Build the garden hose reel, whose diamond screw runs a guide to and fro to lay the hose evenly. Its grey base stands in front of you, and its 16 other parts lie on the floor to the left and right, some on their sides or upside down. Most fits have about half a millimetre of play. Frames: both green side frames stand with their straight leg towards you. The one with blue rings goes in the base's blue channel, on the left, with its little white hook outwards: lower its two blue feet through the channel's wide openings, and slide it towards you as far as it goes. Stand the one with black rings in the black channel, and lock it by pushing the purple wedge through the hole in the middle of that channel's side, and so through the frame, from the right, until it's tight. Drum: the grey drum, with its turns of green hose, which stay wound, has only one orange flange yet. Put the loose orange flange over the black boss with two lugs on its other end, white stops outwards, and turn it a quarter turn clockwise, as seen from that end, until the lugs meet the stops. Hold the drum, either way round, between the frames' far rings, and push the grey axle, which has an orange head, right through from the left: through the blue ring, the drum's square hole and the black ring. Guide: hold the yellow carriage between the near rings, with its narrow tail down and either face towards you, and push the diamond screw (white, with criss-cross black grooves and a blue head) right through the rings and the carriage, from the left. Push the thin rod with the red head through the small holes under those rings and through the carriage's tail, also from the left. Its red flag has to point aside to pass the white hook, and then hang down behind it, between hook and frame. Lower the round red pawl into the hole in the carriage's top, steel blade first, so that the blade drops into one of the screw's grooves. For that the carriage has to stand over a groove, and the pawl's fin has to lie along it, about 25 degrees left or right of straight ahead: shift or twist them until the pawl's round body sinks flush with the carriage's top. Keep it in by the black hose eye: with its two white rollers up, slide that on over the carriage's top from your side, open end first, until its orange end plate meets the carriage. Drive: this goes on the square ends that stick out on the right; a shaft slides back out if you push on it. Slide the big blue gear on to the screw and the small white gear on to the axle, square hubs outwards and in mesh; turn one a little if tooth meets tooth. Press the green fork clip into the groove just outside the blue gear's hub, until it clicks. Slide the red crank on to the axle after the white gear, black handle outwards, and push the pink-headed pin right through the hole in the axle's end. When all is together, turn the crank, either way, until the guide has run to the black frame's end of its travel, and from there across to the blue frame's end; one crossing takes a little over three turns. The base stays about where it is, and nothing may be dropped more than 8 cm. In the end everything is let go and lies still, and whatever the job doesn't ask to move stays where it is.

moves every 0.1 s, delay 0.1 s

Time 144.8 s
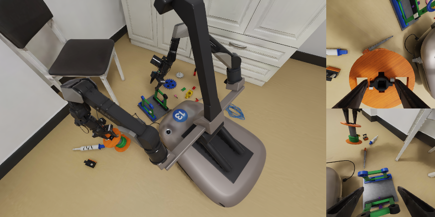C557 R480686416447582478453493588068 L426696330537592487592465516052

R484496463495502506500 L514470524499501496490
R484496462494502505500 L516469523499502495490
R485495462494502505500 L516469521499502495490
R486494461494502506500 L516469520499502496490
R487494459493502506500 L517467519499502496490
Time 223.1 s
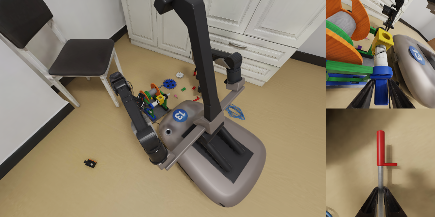C557 R594751448506599484450516585010 L475717394570571506556450434038

R471483505 L499505494
R468487506500499501492 L500505494
R463486502499498502492 L495499495
R463485501499500502492 L489494494
R462485502 L487490496
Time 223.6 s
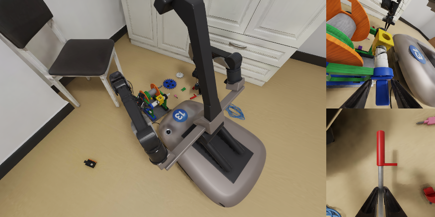C557 R583744449506598482453519586010 L475716392570571504555450433039

R457480500500499503492 L477481497498497501500
R452474497499500502492 L470472499497496501500
R452473495499499503492 L476477503497491501500
R455474496500499503492 L487487505496488501500
R464477495499499502492 L497493503495489500500
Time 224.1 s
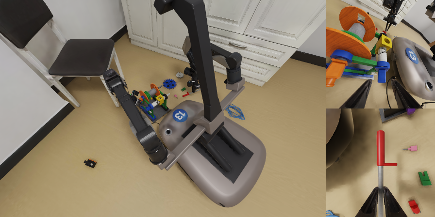C557 R565734446504598479454520587010 L466708393569572507562447443039

R466477493499499502492 L501496502495489500500
R466475491500500503492 L502495503495488500500
R468476490500500503492 L502494504496489499500
R468475489499499502492 L503493504497490499500
R469474487499500501492 L503494504496489499500
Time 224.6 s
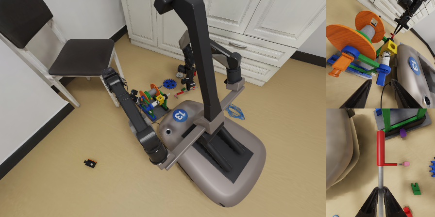C557 R551722441503597477456523587010 L467707394568572515572440463039

R468475488499500503492 L503494503496490499500
R469476485499499503492 L503494503496490499500
R469477483499500502492 L503494503496489498500
R469478482499500502492 L503494503496489498500
R469479481498499503492 L503493502496489498500
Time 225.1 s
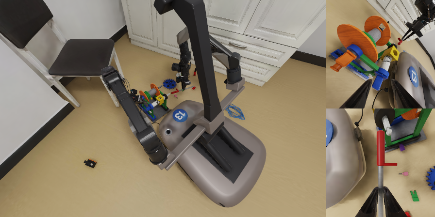C557 R539712434501597474458524587010 L469705395566572522575436483039

R470479479498499502492 L503493502496489498500
R471480479498500502492 L503493502496490498500
R471479478 L503492502497490497500
R472479476498500502492 L504492501496489496500
R473479476498500502492 L503492500496490497500
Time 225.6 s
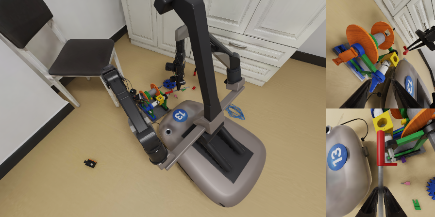C557 R527703425500596471460527587010 L470702396565570529573431503039

R475478476498500502492 L503492501496490497500
R476476475498499502492 L504491501496489496500
R477476476498499502492 L504491501497490497500
R478475475498500502492 L504490500496489496500
R480474474498500501492 L505488500496488495500
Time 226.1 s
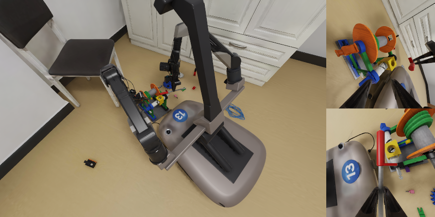C557 R519694415499595468461529587010 L472699396564569535566428521039

R484478478 L504490499497491496500
R486481481498499502492 L504489499497490495500
R489483483 L505487499495486494500
R493488489 L507485497494485492500
R495494494 L507483497495486492500
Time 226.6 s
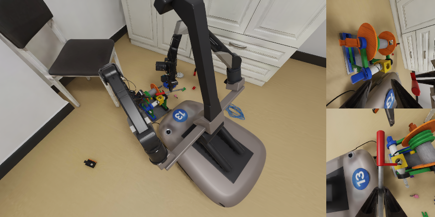C557 R514686407499594465461531586010 L474694396562565543550424541039

R498498498 L506483497495486492500
R499499499 L506482496495486491500
R499499498 L507481495495487491500
R499499498 L507481495495487491500
R499499498 L507480495495487490500
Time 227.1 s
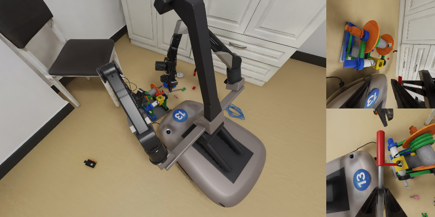C557 R514686407499594466460531586010 L478686394560560552525423559039

L507480494496488489500
L508479493496488489500
L508479492495488489500
L505486494497493494500
L504488496498495495500
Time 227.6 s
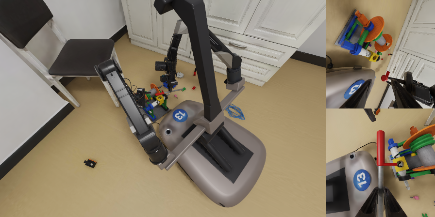C557 R513686407499594466460531586010 L481677391560554560497427568039

L505488497497493493500
L506488496498494493500
L505495499499497497500
L505500503
L505503505
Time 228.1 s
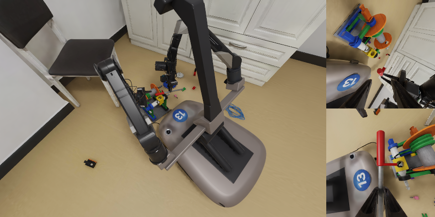C557 R513686407498594466460531586010 L483674391559551562488429570039

L505504505
L505505504
L504504504
L502502503
L500501502
